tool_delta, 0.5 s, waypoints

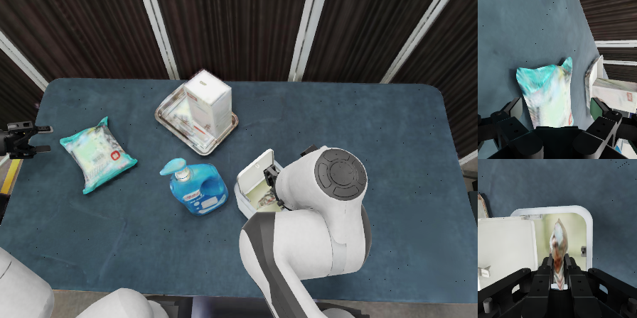R 84 679 196, -13 97 20, 61 24 -76, 12. L -584 805 404, 74 57 37, 50 -82 28, 85. Camera 892, -1 92 39, 100 1 0

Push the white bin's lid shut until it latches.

R498493482501500499523 L508496501498500502499
